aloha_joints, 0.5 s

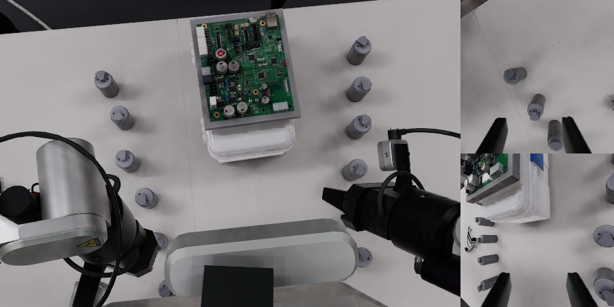R joints -23 -84 75 -126 43 20 54, 193 -198 155, 41 52 -74, 2 -82 -57, 55. L joints -53 57 -72 -125 -118 -78 34, 136 148 158, -29 -5 -96, 37 91 -16, 54. Camera 134 -9 944, 18 -2 -98, -10 -99 0
[-0.924, 0.991, -1.263, -2.183, -2.060, -1.354, 0.602, 0.62, -0.405, -1.469, 1.305, -2.193, 0.746, 0.341, 0.944, 0.63]

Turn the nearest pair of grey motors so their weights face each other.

[-1.032, 0.895, -1.481, -2.210, -2.230, -1.348, 0.746, 0.61, -0.597, -1.440, 1.527, -2.240, 0.374, 0.513, 0.757, 0.62]
